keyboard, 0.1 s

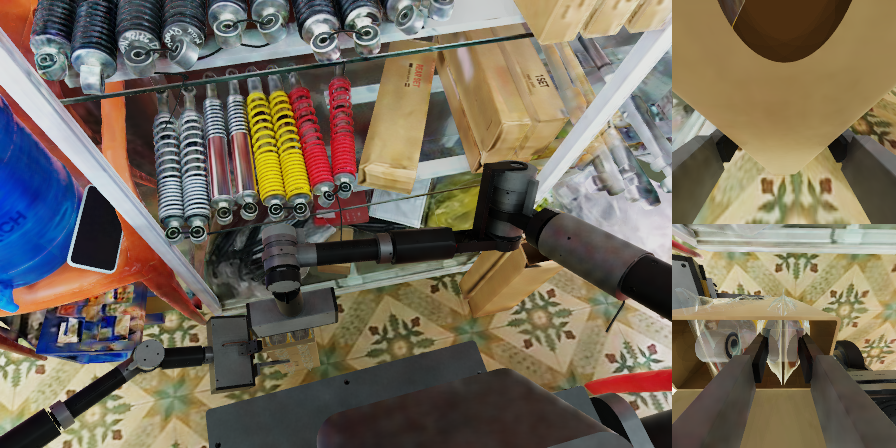R -75 891 212, 0 100 0, 98 0 19, 21. L -124 1027 200, 86 48 17, 19 0 -98, 52. Camera 1210, 0 89 45, 100 0 0

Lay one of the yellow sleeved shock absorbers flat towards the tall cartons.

R> r20 w1 x10 L> x10
